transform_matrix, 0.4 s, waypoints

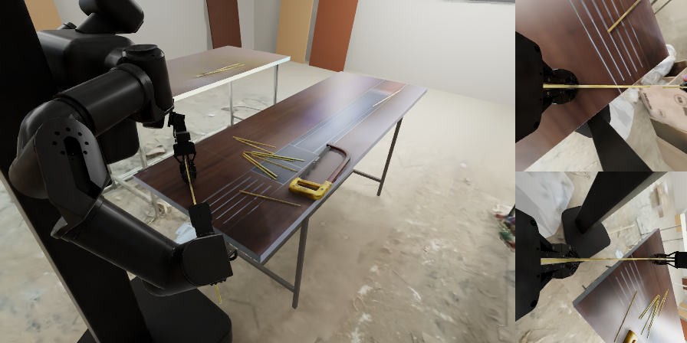R -22 -383 46, 36 50 -78, 85 -53 5, 6. L 220 -13 18, -24 -36 -90, -84 54 0, 6. Camera -363 -824 714, 65 52 -56, 63 -78 0
right matrix: 0.388 0.848 0.362 -0.022 0.684 -0.528 0.504 -0.383 0.618 0.052 -0.784 0.046; gripper: 0.006
left matrix: -0.489 -0.840 -0.237 0.220 -0.756 0.543 -0.365 -0.013 0.435 0.001 -0.901 0.018; gripper: 0.006

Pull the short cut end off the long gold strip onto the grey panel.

right matrix: 0.282 0.868 0.409 0.031 0.740 -0.468 0.483 -0.359 0.611 0.167 -0.774 0.059; gripper: 0.000
left matrix: -0.489 -0.839 -0.238 0.250 -0.755 0.544 -0.367 -0.016 0.437 0.000 -0.899 0.020; gripper: 0.000
